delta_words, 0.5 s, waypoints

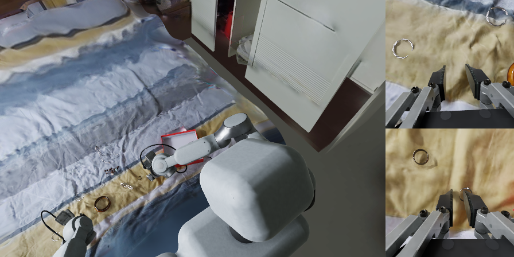R -209 1213 522, -25 95 21, 66 1 75, 18. L -533 1171 276, -41 87 28, 55 0 84, 27. Camera 1228, 0 82 57, 100 0 0

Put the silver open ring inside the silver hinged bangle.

R right 4 down 5 away 1 tipright 1 open 1 L left 50 down 5 near 51 ccw 1 tipleft 1 open 1
